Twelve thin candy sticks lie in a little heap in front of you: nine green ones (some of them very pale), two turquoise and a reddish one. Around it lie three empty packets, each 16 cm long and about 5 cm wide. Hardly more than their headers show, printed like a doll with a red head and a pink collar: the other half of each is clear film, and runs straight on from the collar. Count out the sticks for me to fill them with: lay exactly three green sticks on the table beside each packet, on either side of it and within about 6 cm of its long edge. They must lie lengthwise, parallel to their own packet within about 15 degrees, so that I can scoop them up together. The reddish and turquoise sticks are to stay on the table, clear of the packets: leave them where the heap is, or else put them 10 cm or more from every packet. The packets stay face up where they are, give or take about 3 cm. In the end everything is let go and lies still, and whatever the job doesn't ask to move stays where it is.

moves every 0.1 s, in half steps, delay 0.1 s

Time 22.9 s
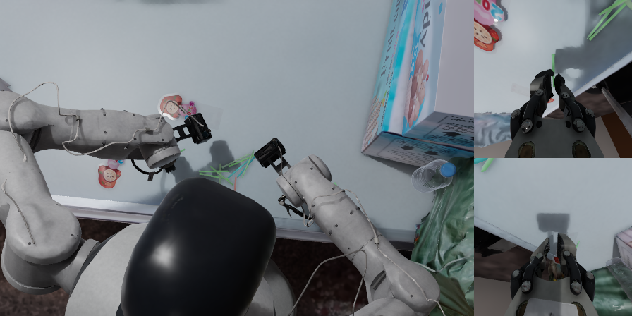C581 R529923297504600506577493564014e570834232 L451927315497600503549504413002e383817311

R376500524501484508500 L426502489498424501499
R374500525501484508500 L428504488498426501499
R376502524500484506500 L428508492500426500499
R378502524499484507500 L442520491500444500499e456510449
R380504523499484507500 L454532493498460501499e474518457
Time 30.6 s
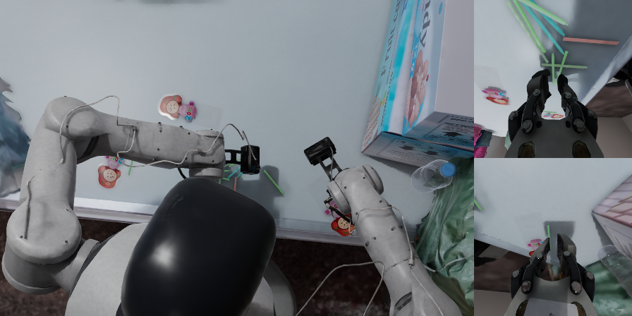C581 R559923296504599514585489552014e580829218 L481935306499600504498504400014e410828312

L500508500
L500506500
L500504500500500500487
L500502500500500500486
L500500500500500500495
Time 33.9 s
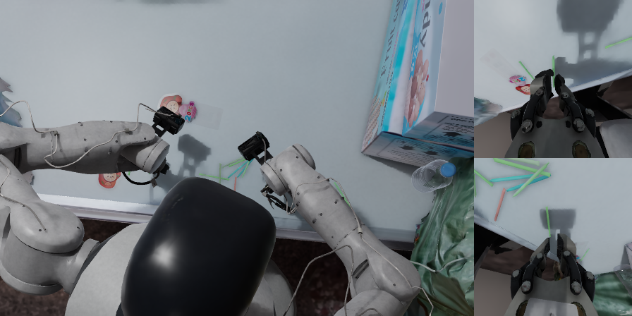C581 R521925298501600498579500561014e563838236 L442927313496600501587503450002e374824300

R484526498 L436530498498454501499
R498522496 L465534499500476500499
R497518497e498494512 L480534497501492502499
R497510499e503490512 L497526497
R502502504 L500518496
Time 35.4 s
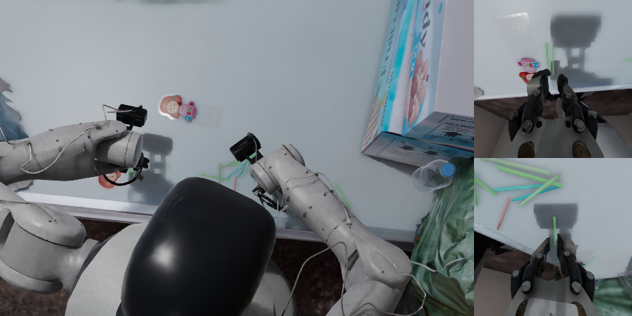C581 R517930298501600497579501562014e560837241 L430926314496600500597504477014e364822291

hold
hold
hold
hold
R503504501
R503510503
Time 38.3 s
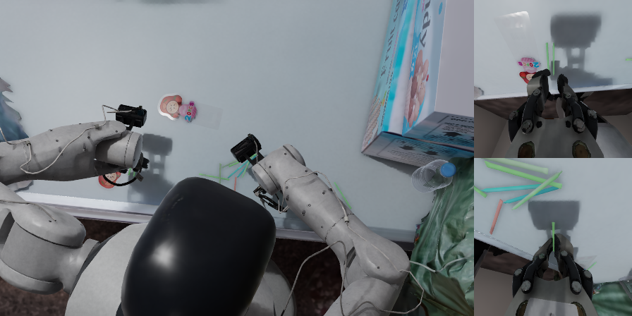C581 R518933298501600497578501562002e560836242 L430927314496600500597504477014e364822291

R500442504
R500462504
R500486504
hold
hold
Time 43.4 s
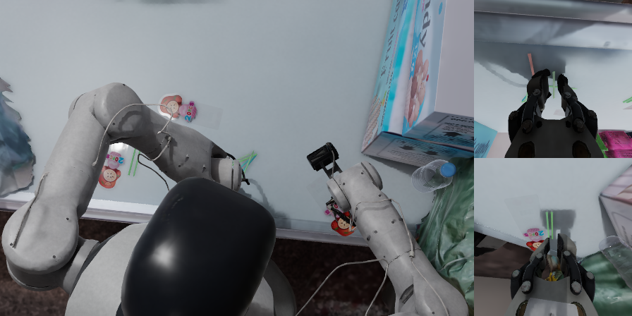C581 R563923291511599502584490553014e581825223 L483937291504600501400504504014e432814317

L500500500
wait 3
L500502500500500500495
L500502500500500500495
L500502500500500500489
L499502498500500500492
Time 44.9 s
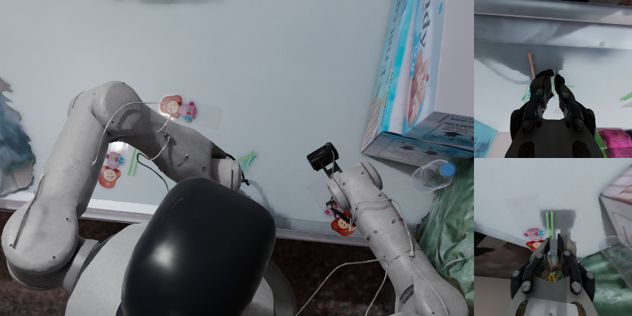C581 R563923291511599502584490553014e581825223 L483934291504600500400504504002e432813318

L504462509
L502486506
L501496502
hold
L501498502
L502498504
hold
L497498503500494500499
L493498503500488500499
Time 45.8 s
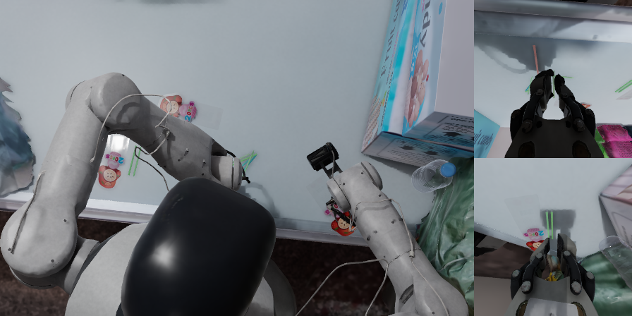C581 R563923291511599502584490553014e581825223 L483928292504600501400504504002e432807321

L480498508500466500499
L470500510497444499499
L457500515497428499499
L450500516500420500499
L448502517500416500499
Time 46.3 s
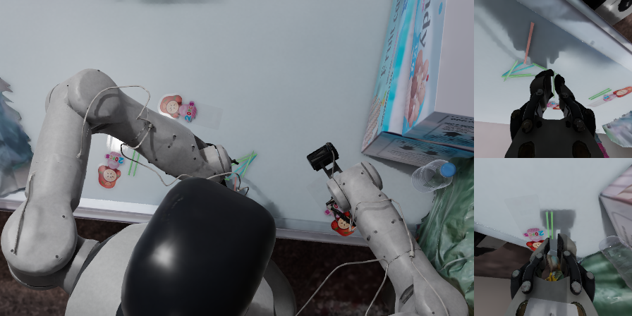C581 R563923291511599502584490553014e581825223 L478927296503600503409504459002e421810322

L450502514497414499499
L448500517498414501499
L448500517498416501499
L450502516497416499499e419524477
L447502517498416501499e419524470
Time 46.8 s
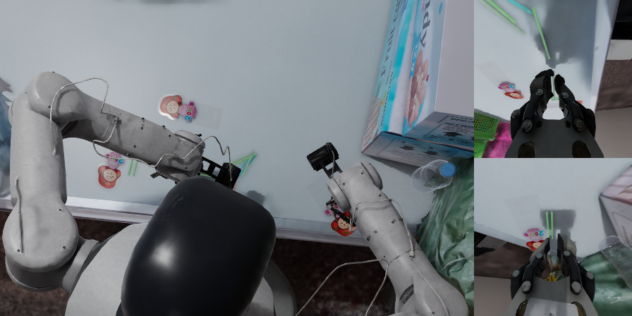C581 R563923291511599502584490553014e581825223 L467927304501600504464504407002e403813320

L446502515498414501499
L450502516500414500499
L449502518500416500499
L448502517499416498499
L449502518500414500499
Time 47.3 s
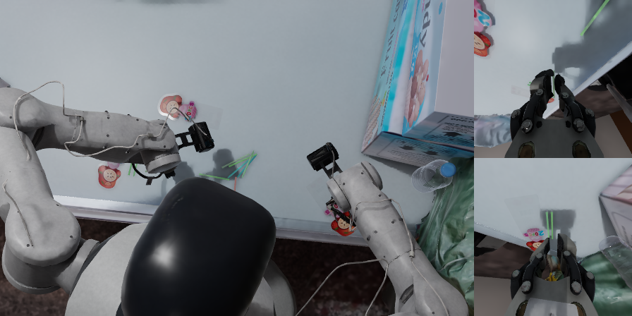C581 R563923291511599502584490553014e581825223 L453927313497600503541504409002e386817313

L447502519498414501499
L451504518500418500499e446518451
L447508519500418500499e449520447
R492500501 L460520508497436499499
R484500502500496500500 L466530512501454502499
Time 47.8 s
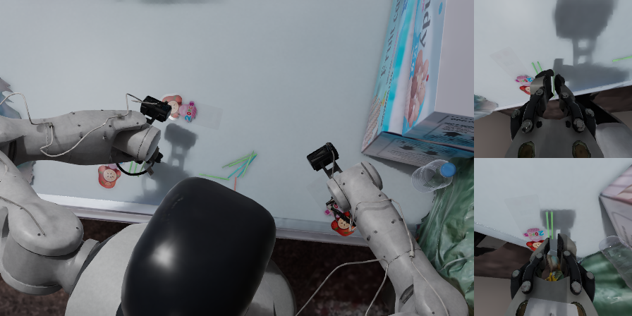C581 R563923290511599502584489553014e581825223 L439928319497600500592503461002e373819303

R445500507499484503500 L483534505500476500499
R412500512499474503500 L493534499498490501499
R382500518498466505500 L498526496
R370498520498462505500 L499518498
R366498522498460505500 L499508498500500500514
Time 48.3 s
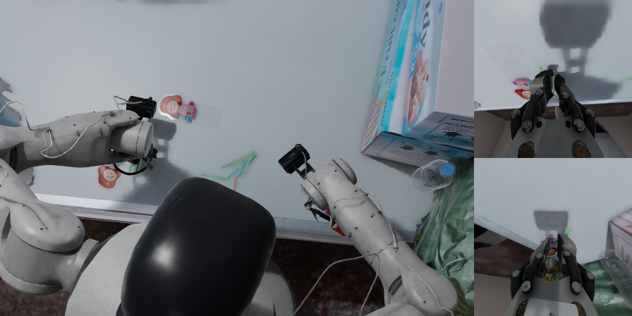C581 R545924293509600502573492568014e576828229 L434935321496600499597504477002e372823300

R366498520495462504500 L499502498500500500513
R368500521495462504500 L501478497500500500509
R369500523497462503500 L499454498
R372500519496462502500 L497454503
R369498518496462502500 L494464507
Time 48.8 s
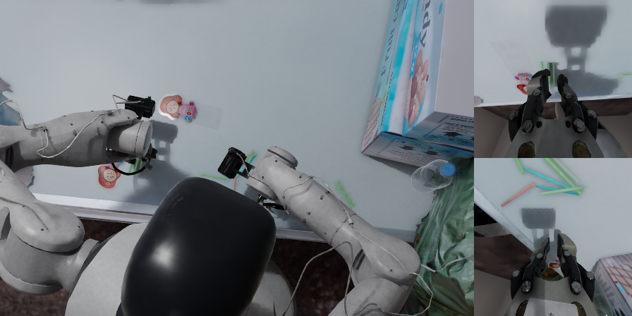C581 R512924298505600501546497589014e561833244 L434930320496600499597504477013e371821300

R372500519496462502500 L473482513
R376502520496464502500 L453492523
R403512516496472502500 L440500528
R427520510498480501500 L438502527
R465526505498490501500 L457502517
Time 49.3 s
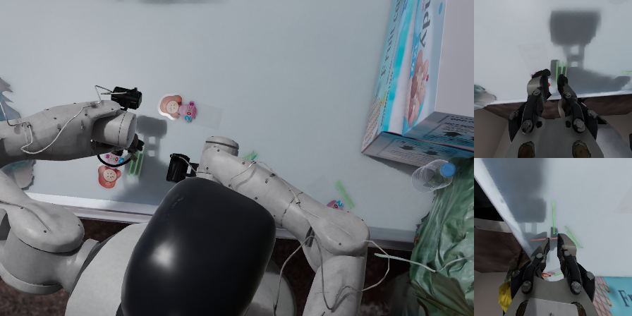C581 R484925302503600499517501598014e541834255 L426926325497600499597503476013e365815299

R483524500 L475502508
R498520501 L492502501
R497514499 L494502500
R497508499
hold
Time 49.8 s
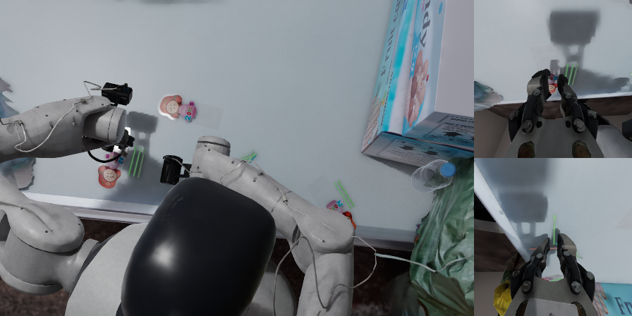C581 R481930303503600498515502599014e535836256 L421926327496600499597504477013e364813299

R496500500
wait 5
R501504502
R501510502502502499500
R501514502501504497500
R498514501
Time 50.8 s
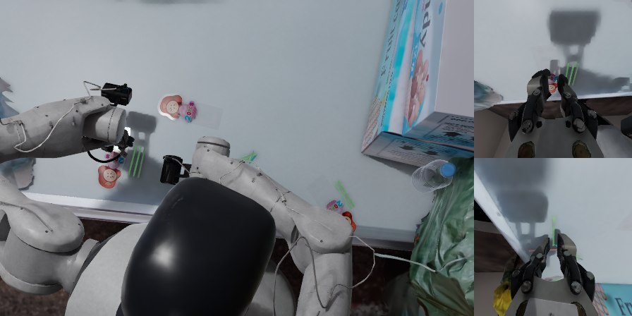C581 R480931303503600499515501599014e534836256 L421927327496600499597504477013e364813299

R498512501
R500512500
R502510499
R502506499
R500504500
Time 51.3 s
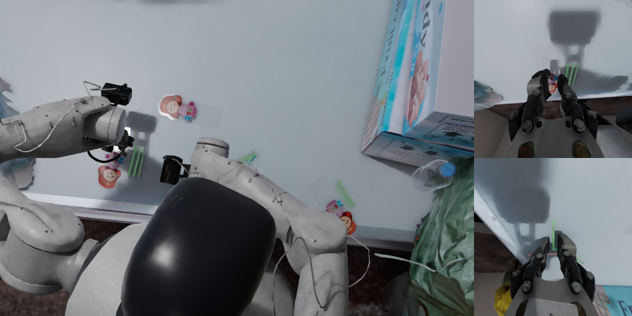C581 R480934303504600498516501599014e532837256 L421927327496600499597504477013e364813299

R500506500
R500500500
R500500500
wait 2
R502502499500500500495
R502502499500500500495
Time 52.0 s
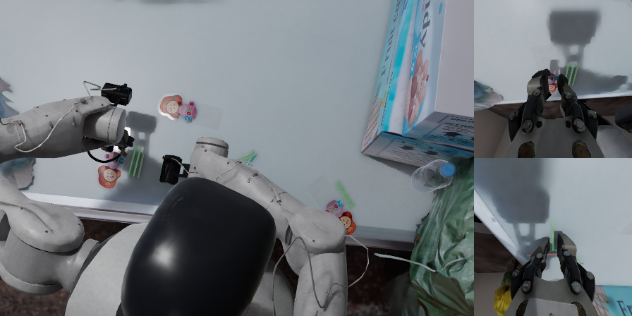C581 R480934304504600499516501599014e531837256 L421927327496600499597504477013e364813299

R502502499500500500488
R502502499500500500491
hold
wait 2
R500488500
R500474500
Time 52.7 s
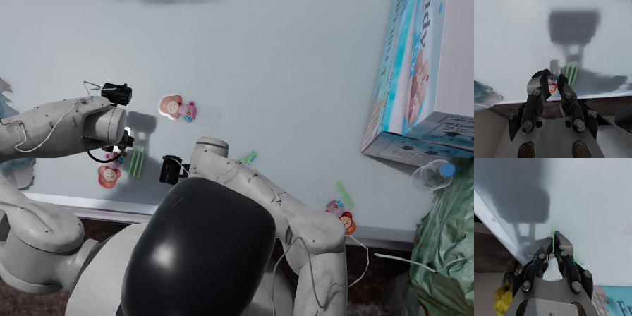C581 R480934303504600498516501599002e532836256 L421927327496600499597504477013e364813299

R499454503
R498442505
R498462505
R495484504
R498498501
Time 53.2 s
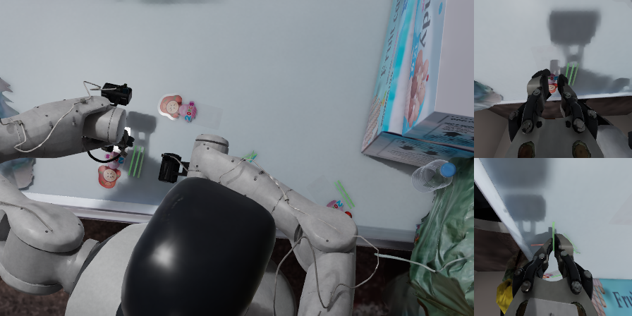C581 R480925303504600498516501599002e536835257 L421927327496600499597504477013e364813299

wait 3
R506496500500502500499
R514496498500506500499
R554498495502516499499
R587498491504524498499
R620498486506530498499 L508500499500504500500
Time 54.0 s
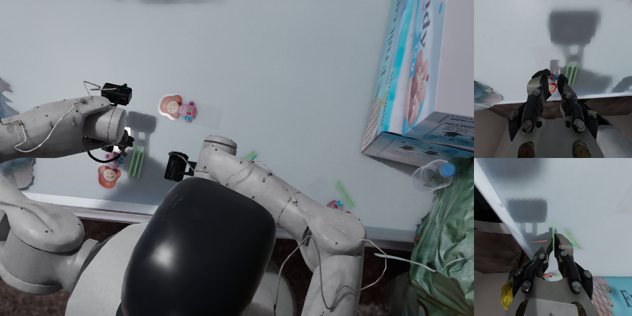C581 R487925302504600499524500597002e542834254 L421927327496600499597504477013e364813299

R625498484506534498499 L516500498500508500500
R634498485504536498499 L557500492500520500500
R632498485504536498499 L588500488500530500500
R634498485506538498499 L622498483501540497500
R631498483506538498499 L630498484501546497500
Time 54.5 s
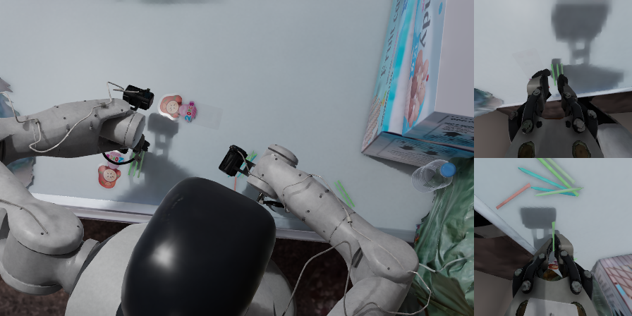C581 R519925298506600502552495585002e564832242 L434927325495600500592504461013e371817303

R633498481503536497499 L638498483499548498500
R633498481503536497499 L637498486502548499500
R629502482503536497499 L637498486502548499500e610536522
R629504482503536497499 L634498485502548499500e615532512
R602516487503528497499 L634500485499546498500
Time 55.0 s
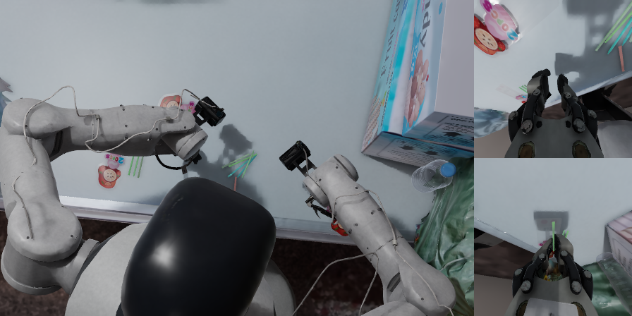C581 R552925294509600503577491564002e577828229 L469927319496600502567504426013e396826311

R580526489500522496499 L630500486502546499500
R537532491499512498499 L600508492503534501500
R516530496 L575518493502526499500
R499524498 L537524500503514501500
R499518498e490514497 L513522501
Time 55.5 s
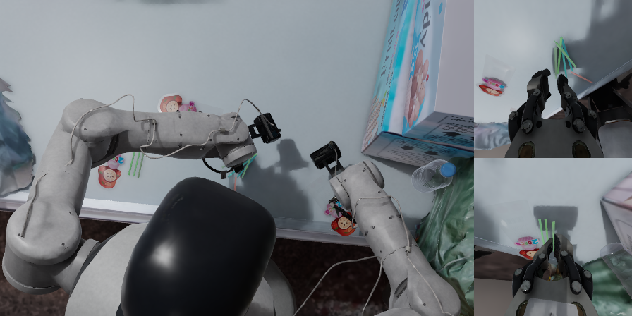C581 R566931292511599503584489553002e579828225 L495929315498600502541503409013e420829311

R499508498500500500514 L501520502
R497502499500500500513 L500516500
R498480501500500500510 L501508497
R500460500
R502430504
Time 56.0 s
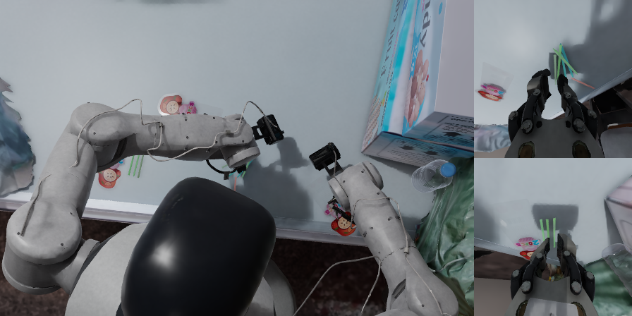C581 R565930292511599502584489553014e579828224 L496933315497600503540504408013e423830309

R502410504
R500420506502500499526
R500440506502498499526
R498470501500498500517
R501490502
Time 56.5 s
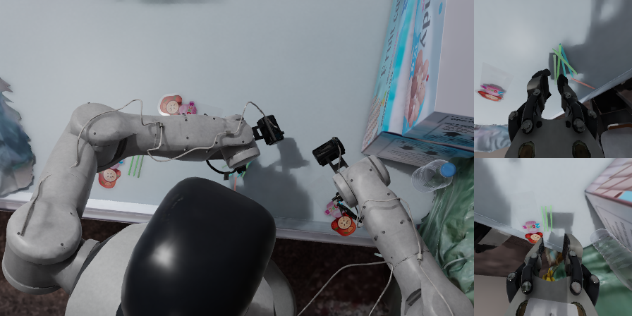C581 R565913292511599502584489553038e584822221 L496933315497600503540504408013e424830309

hold
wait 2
L502510499500498500500
L504522500500496500500
L502522499
L500516500
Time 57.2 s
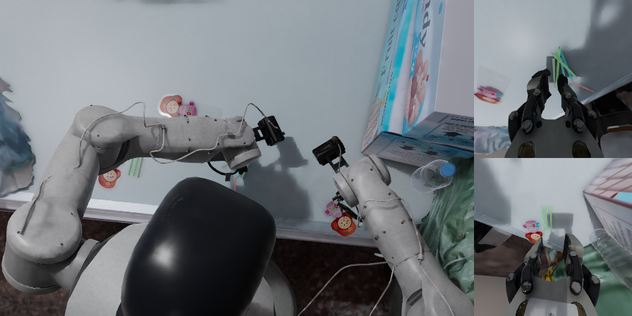C581 R565913292511599503584489553040e584822221 L497935315497600503541504409013e425831308

L498510501
L498508501
L499504503498500501487
L499502503498500501487
L498500501500498500495
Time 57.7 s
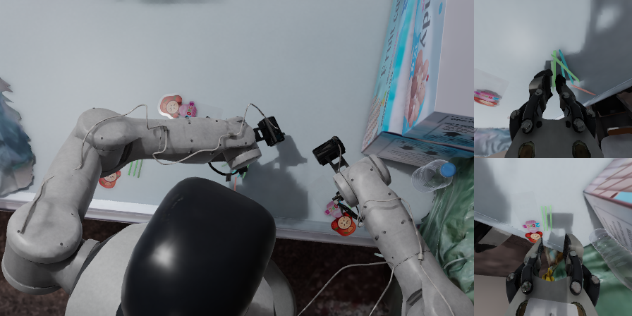C581 R565913292511599503584489553040e584822221 L497937315497600503541504409006e426832307

hold
hold
hold
L499488503
L498476501
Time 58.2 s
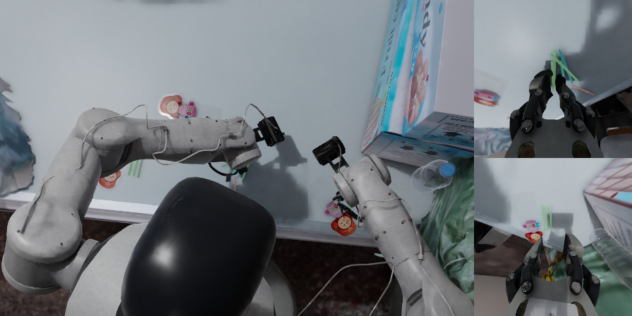C581 R565913292511599502584489553040e584822221 L496937315497600503542504409006e425832307

L503456501
L505442502
L506460504
L505484502
hold
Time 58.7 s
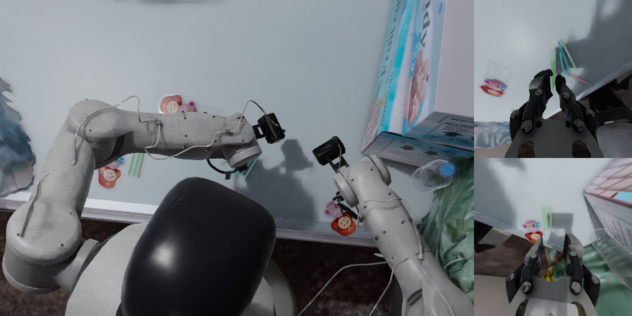C581 R565913292511599502584489553040e584822221 L496928315497600503542504409006e422829310

hold
hold
L492496507500506500496
L486496512500512500496
L450496537500532500496
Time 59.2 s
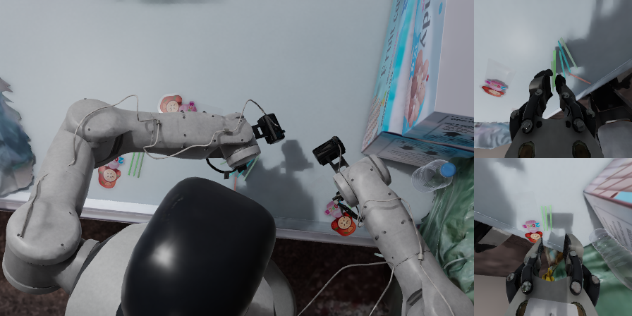C581 R565913292511599502584489553040e584822221 L496928315498600503539503408006e421828311

L421498556500552500496
L391500578503564501496
L386500581503574501496
L404514567503558501496
L428528551501542502496e465494499
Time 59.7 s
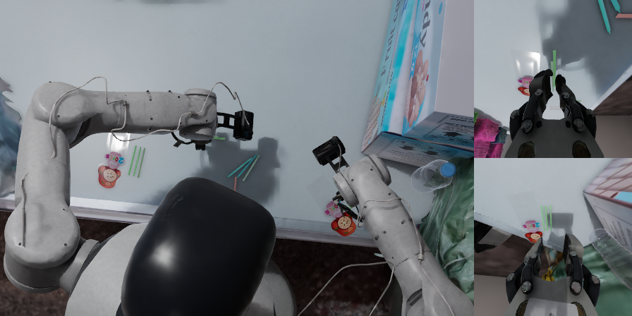C581 R565913292511599502584489553040e584822221 L475928328500600504488504401006e407820317

L462536524500522500496e488512492
L482538509
L497526499
L498518496
L501508497500502500514
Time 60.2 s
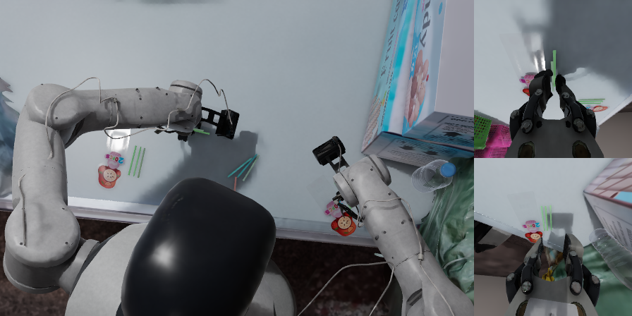C581 R565913292511599502584489553040e584822221 L468935333500600504474504403006e404820316

L501502497498502501509
L501500497500502500506
hold
hold
hold
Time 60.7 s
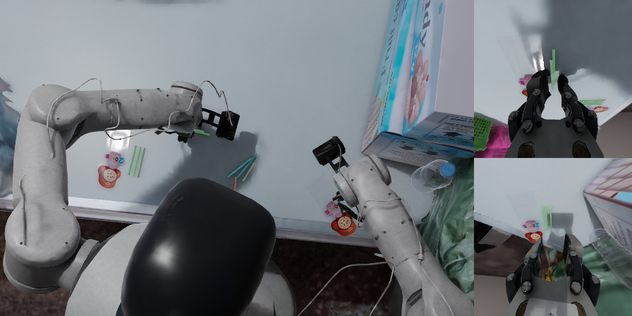C581 R565913292511599502584489553040e584822221 L468936333500600504473504404014e405821316

hold
L500480500
L500458500
L506452500500496500500
L514458497500492500500
L537474479500472500500
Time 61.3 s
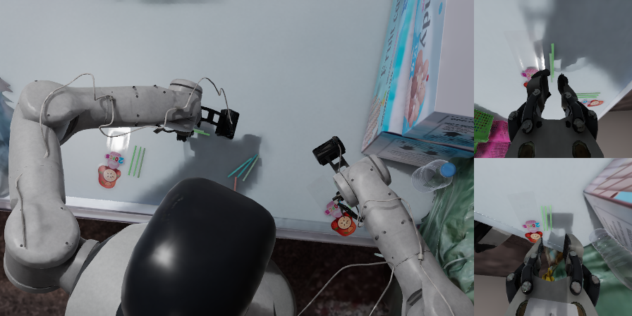C581 R565913292511599502584489553040e584822221 L468929332499600504475503403014e403819317

L557486464501452497500
L579496440499436498500
L586500429497426499500
L595500425497424497500e556558462
L591502426497424499500e559558454
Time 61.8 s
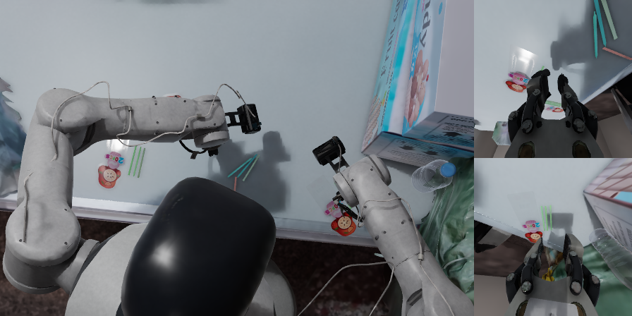C581 R565913292511599502584489553040e584822221 L483926324497600504528505404014e411825314

L591504426497424499500
L589504427497424499500
L569512442497442499500
L551520456497458499500
L523524478498476501500
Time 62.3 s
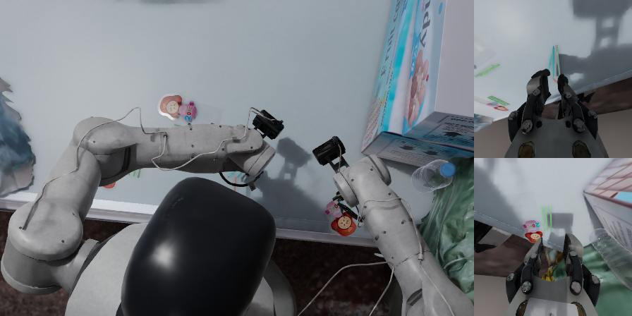C581 R565913292511599502584489553040e584822221 L502928310496600502578505438014e425836303

L510524487497492499500
L501520497e504516477
L500516496e503516480
L501508491
L500502496
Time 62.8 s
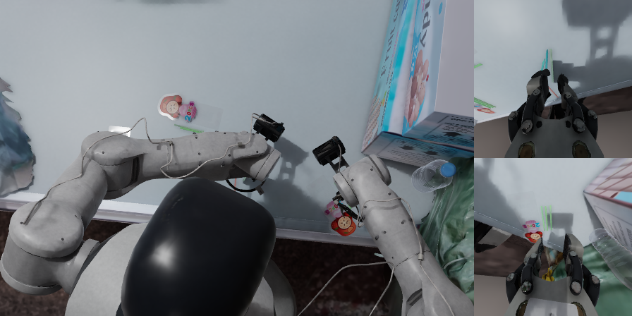C581 R565913292511599502584489553040e584822221 L503933309496600502583504444014e429840297

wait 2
L501504497
L501510497500496500500
L501514497
L499514498498496501500
L499512498
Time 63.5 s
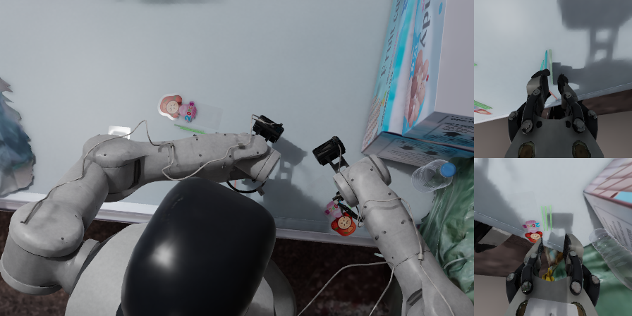C581 R565913292511599502584489553040e584822221 L503935308496600501584504445014e429841296

L500512500
L501510497e504510483
L501506497e501512482
L501506493
L500506496
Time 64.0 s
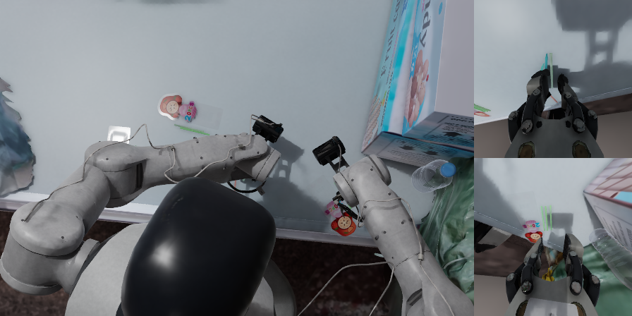C581 R565913292511599502584489553040e584822221 L503937309496600501584504446014e430842293

L498508496
L500500500
L500500500
hold
hold
